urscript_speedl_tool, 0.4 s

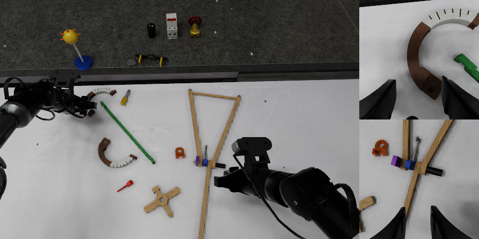R 128 590 166, -29 88 38, 96 27 12, 21. L -316 661 410, 4 89 45, 100 0 -8, 45. Camera 710, 0 88 48, 100 0 0

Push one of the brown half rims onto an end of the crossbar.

speedl(in_tool([0.009, 0.048, -0.011, -0.15, -0.01, 0.10]), a=5) # right
rq_move(200) # right
speedl(in_tool([0.000, -0.001, 0.002, 0.01, 0.00, -0.01]), a=5) # left
rq_move(140) # left
